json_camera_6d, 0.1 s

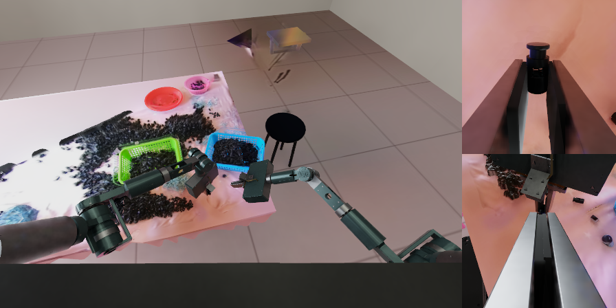R 16 124 805, -76 21 61, 25 -78 58, 0. L -114 176 943, 6 62 78, -60 64 -47, 10. Base. Camera 911, 0 -59 -80
{"right": {"position": [0.016, 0.124, 0.805], "rotation": [-0.600, -0.589, -0.541, 0.246, -0.780, 0.576], "gripper": 0.000}, "left": {"position": [-0.114, 0.176, 0.943], "rotation": [0.794, 0.442, -0.417, -0.605, 0.645, -0.468], "gripper": 0.010}, "base": [0.000, 0.000, 0.000]}

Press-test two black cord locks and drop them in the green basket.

{"right": {"position": [-0.018, 0.116, 0.821], "rotation": [-0.599, -0.589, -0.542, 0.245, -0.780, 0.576], "gripper": 0.000}, "left": {"position": [-0.117, 0.150, 0.919], "rotation": [0.830, 0.255, -0.496, -0.507, 0.715, -0.481], "gripper": 0.003}, "base": [0.000, 0.000, 0.000]}
